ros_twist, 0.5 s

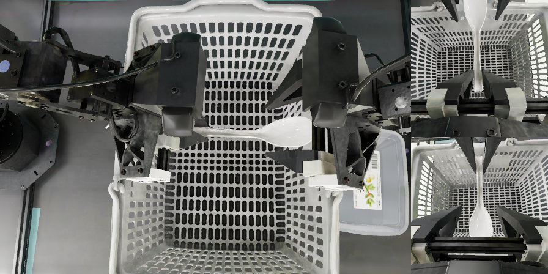R -46 -72 369, 2 70 -72, 100 -3 0, 55. L -44 21 339, -2 -61 -79, -100 3 1, 12. Camera -163 -14 793, 24 6 -97, 3 -100 -5

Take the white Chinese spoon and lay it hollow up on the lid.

right_twist: {linear: {x: 0.002, y: 0.034, z: -0.031}, angular: {x: 0.01, y: -0.01, z: 0.02}}
right_gripper: {position: 0.050}
left_twist: {linear: {x: 0.000, y: -0.001, z: 0.001}, angular: {x: 0.00, y: 0.00, z: 0.00}}
left_gripper: {position: 0.000}
